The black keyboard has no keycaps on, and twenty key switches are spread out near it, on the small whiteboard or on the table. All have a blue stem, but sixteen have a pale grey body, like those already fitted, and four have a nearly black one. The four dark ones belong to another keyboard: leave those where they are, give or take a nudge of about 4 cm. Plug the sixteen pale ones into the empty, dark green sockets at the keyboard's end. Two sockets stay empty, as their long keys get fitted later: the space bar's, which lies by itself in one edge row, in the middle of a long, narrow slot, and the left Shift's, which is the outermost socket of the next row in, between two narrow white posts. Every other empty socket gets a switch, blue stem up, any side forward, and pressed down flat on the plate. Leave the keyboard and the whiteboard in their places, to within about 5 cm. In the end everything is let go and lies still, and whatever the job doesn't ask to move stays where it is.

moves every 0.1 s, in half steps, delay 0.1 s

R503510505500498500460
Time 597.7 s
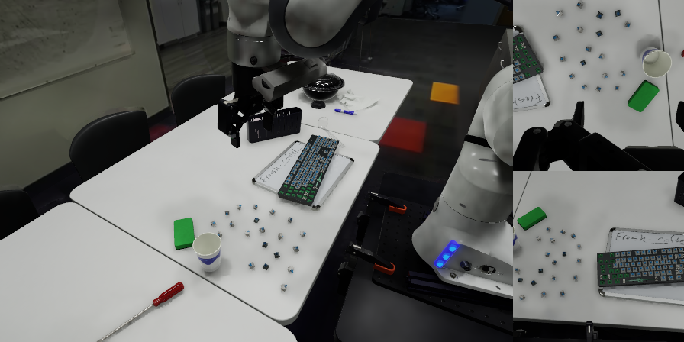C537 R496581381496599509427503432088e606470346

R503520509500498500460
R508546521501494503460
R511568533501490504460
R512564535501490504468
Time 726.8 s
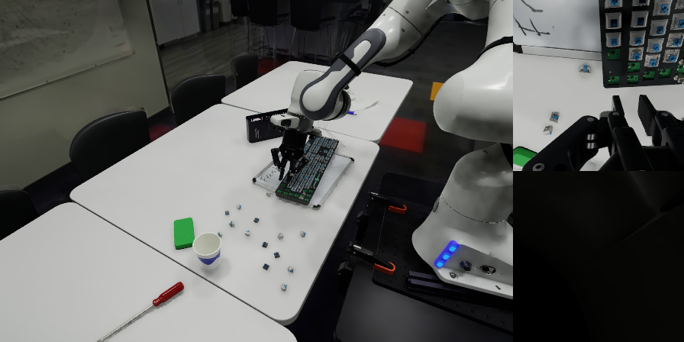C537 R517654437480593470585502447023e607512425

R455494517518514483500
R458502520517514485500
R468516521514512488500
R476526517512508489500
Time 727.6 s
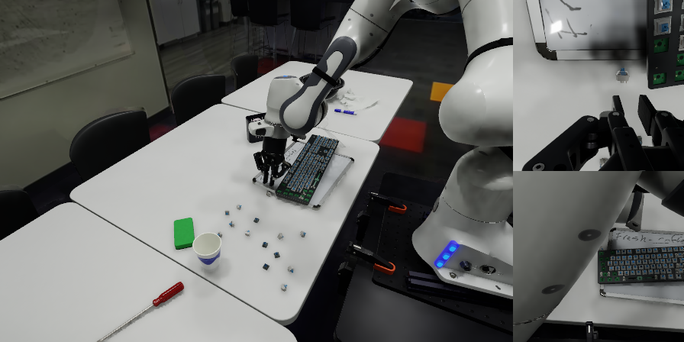C537 R507661440487598482581500441023e588512424

R499544504
R497534503
R494526505
R496522505
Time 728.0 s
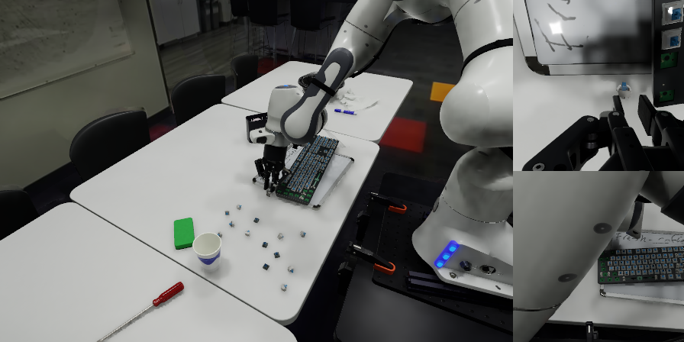C537 R507667440487597482580500440023e586517426

R499516504
R499516504
R499516502
R499514502
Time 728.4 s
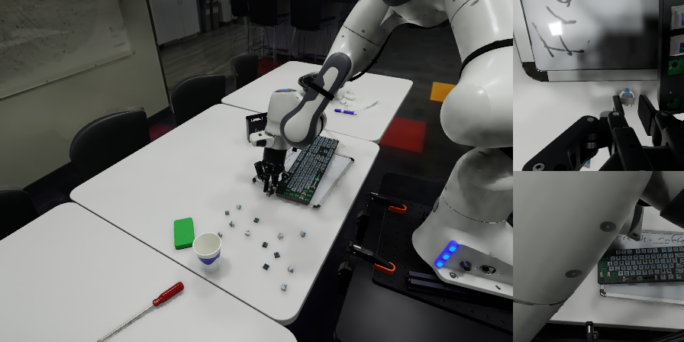C537 R507669440487597482580500440023e585519426

R497512501
R499506502
R499502502
R499500504
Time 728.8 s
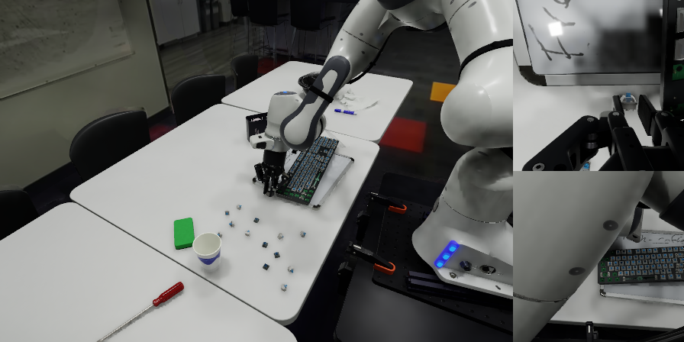C537 R507671440487597482580500440023e585520427

hold
hold
hold
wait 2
R503502499500500500495
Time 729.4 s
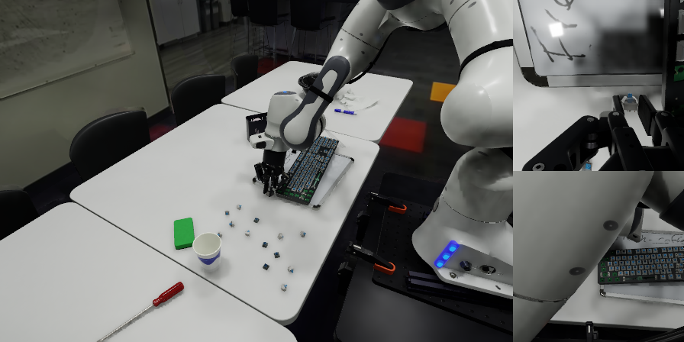C537 R507671440487598482580500440023e585520427

R503502499500500500495
R503502499500500500478
R501502498500500500482
R501500498499500502485
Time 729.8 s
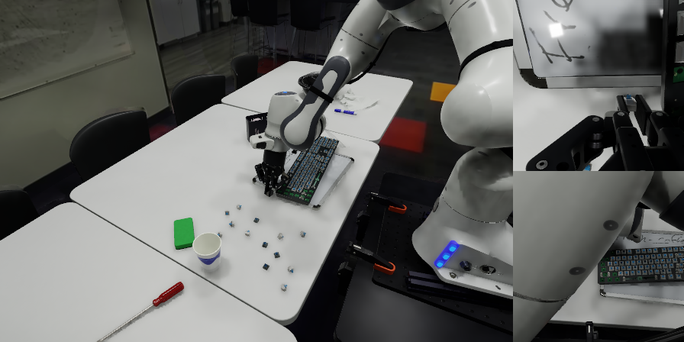C537 R507671440487598482580500440015e585520427

R501500498499500502486
R501488498500500500486
R503476499500498500486
R499472496506498495490
R497468491511500491490
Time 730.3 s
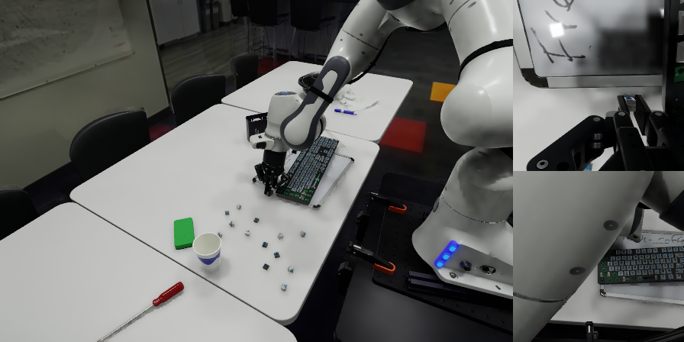C537 R507671441487598483580500440014e583519426

R491470482522500482490
R490474478531500474490
R488476473539498468490
R487474475542500467490
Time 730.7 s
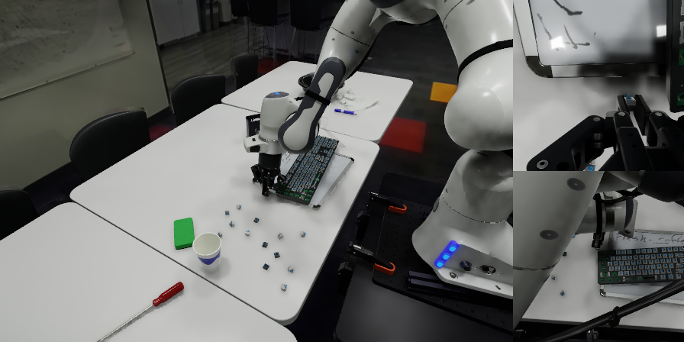C537 R504671438496600494580499440014e573516419

R488472477544500468490
R493472483544502468490
R498476487544502468490
R498478493544502468490
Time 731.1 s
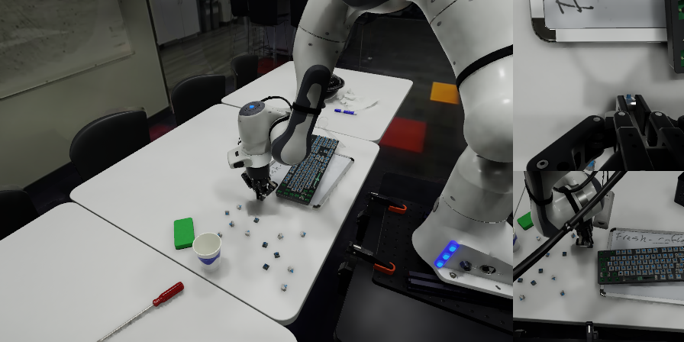C537 R500669433511598515581500441014e555511405

R499482502531502474490
R501486504527504479490
R504492508525504481490
R507498511520504483490
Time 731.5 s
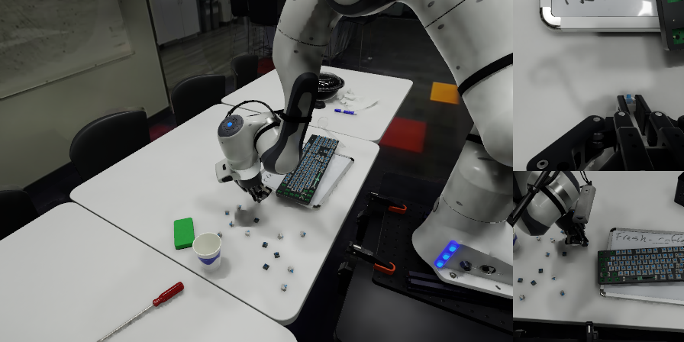C537 R498668431521593530581501441014e547511395

R506506506515502486490
R506512506510502488490
R508516509507502492490
R509516511504502493490
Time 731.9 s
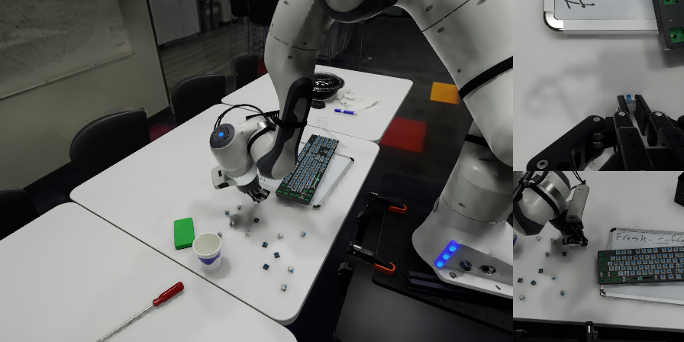C537 R498669430525590535581501441014e544512392

R509514511504502495490
R510510509504502495490
R508508507502502494490
R507504504
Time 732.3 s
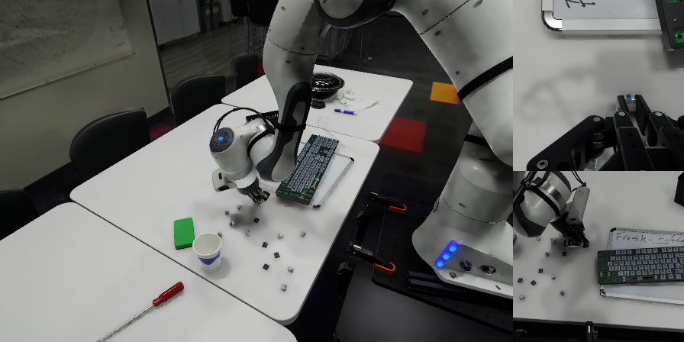C537 R498671431525590536581501441014e543513392

R507502504
R507500504
R509500505
R508500502
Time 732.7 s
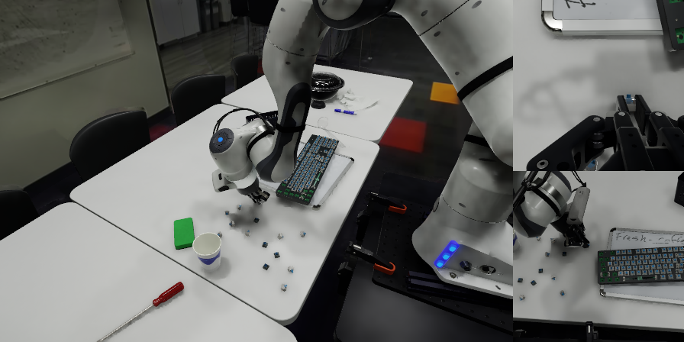C537 R499671432526590536581500441014e542514392

R504500499
hold
R499500496
R499500496
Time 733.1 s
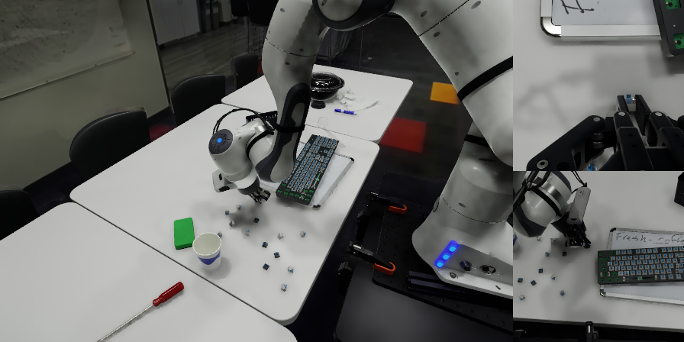C537 R499671432527589537581500441014e542514392

hold
hold
hold
hold
R503500499499502502514
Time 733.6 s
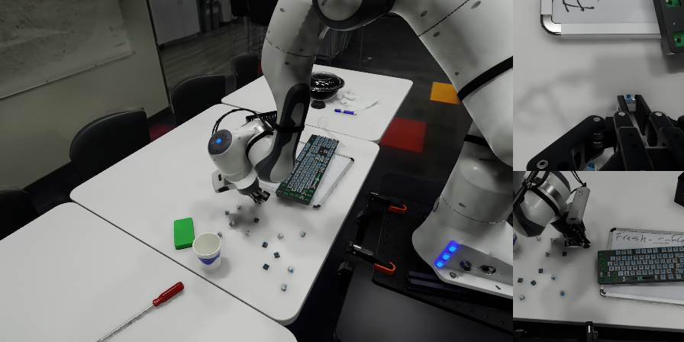C537 R499671432527589537581500441014e542514392

R502500501499502502508
R500500500499502502512
R501502498499502502505
R501490498499500502511
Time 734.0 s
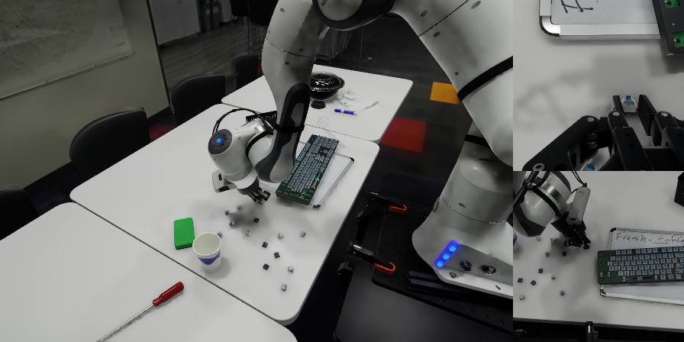C537 R499671432527589536580500440026e542514392

R499480497499500502508
R501478498494500506506
R502476501487500508500
R506480502476498517500
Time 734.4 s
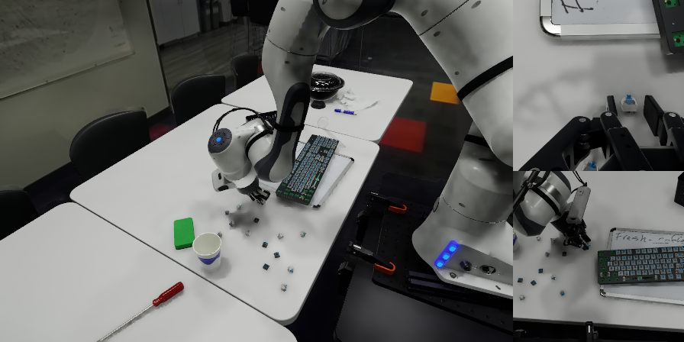C537 R499670432527590535580500440034e544514394

R510484503467498525500
R516486503461498530500
R518486502459498531500
R518484497459498531500
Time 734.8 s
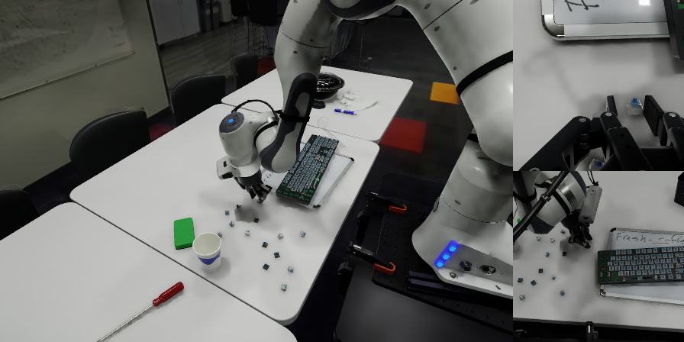C537 R499670434515597518579499439034e552512402

R513484493460496534500
R511486491460496534500
R509490490460496534500
R507496490460496534500
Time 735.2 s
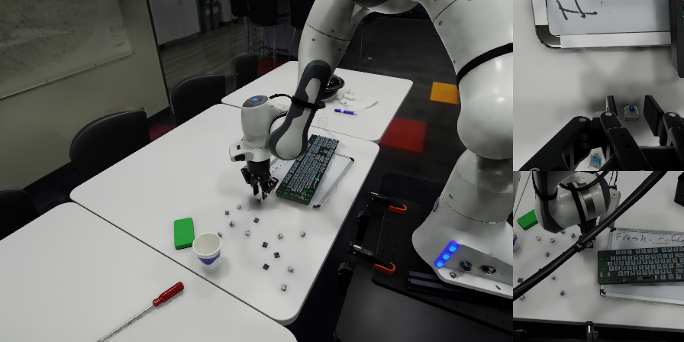C537 R501668436500600498579499439034e567513415

R503502490459498535500
R500508487463498530500
R500512485468498528500
R497516484475496519500
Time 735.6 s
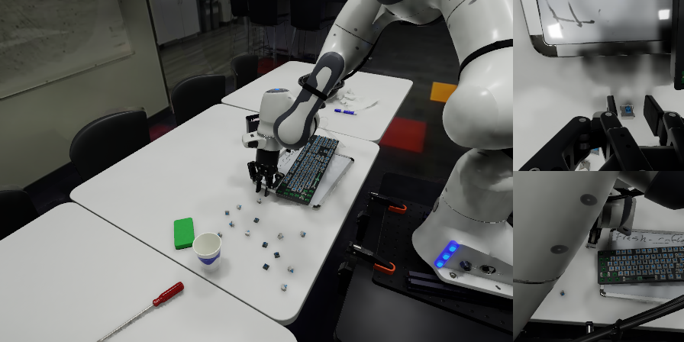C537 R502667437485597480579500439034e583518425

R493518483483496514500
R490518484489494507500
R490518484495494503500
R493516487496494499500
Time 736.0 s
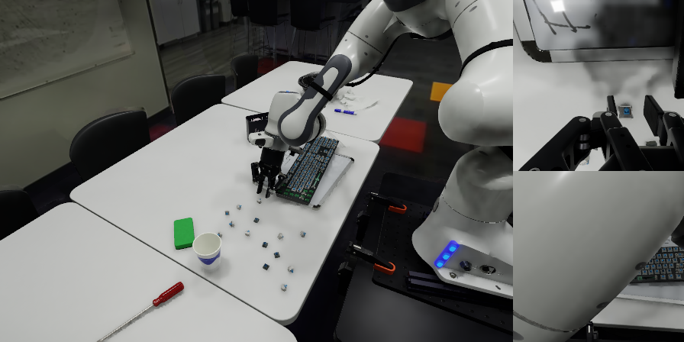C537 R502669436478594474579501439034e590524429

R497514489
R499512491
R500512492
R501510490
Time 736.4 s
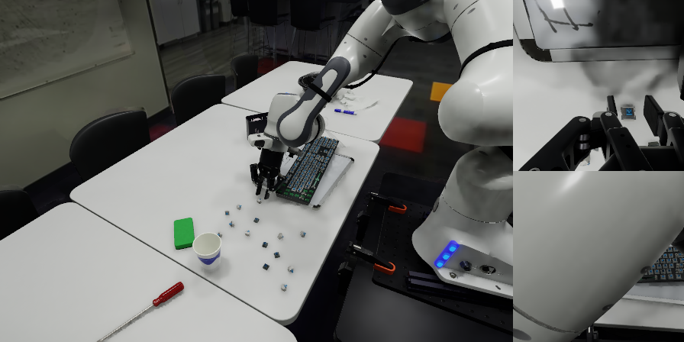C537 R501670436478594473579501439034e590525430

R501510490
R501508490
R501508490
R500508492
R499506496
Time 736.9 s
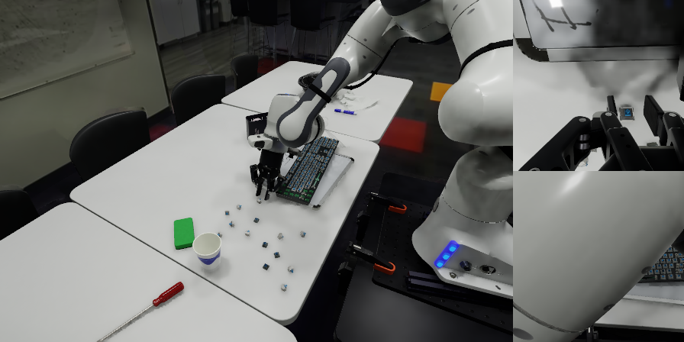C537 R501671435479594472580500440034e590526430

R501504498
R503504503
R505504504
R505502504
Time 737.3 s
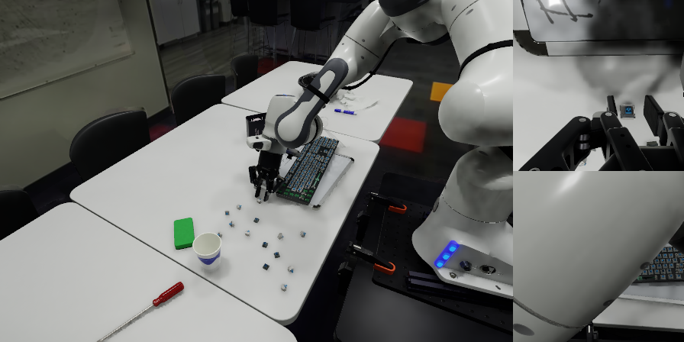C537 R501671435480594472580499441034e589526430

R503500503
R502500501
hold
hold
R498498499502500501473
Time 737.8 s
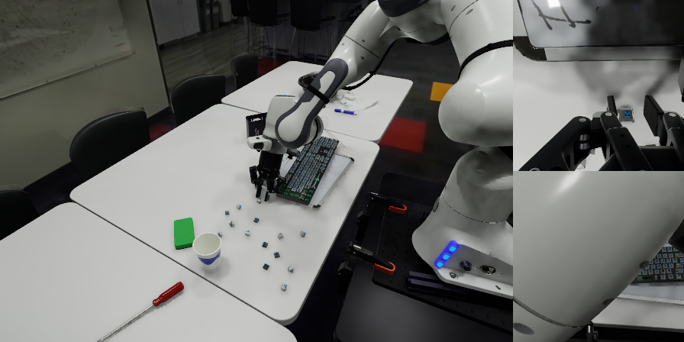C537 R501671435480594472580499441034e589526430

R499500497502500501473
R499500497502500501475
R498498499502502501485
R499498502502502501494
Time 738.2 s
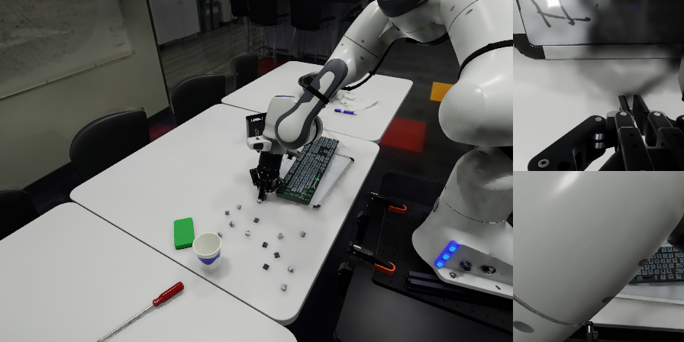C537 R501672434480594472581499441006e589526430

hold
hold
hold
hold
